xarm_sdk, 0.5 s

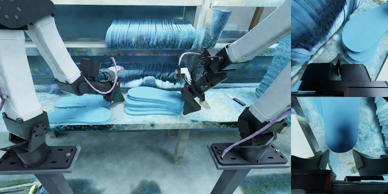R 235 -183 28, 21 61 -76, 94 -34 -1, 86. L 303 98 19, 52 -72 -46, -79 -61 5, 0. Camera -261 11 407, 83 -3 -56, -3 -100 1
right.set_servo_cartesian([234.7, -182.9, 28.2, -179.2, -40.2, 69.6])
right.set_gripper_position(842)
left.set_servo_cartesian([303.2, 98.3, 19.1, 173.3, -62.4, -46.3])
left.set_gripper_position(0)

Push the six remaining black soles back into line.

right.set_servo_cartesian([234.7, -182.9, 28.2, -179.3, -40.2, 69.6])
right.set_gripper_position(848)
left.set_servo_cartesian([317.9, 94.8, 31.6, 177.2, -64.6, -48.9])
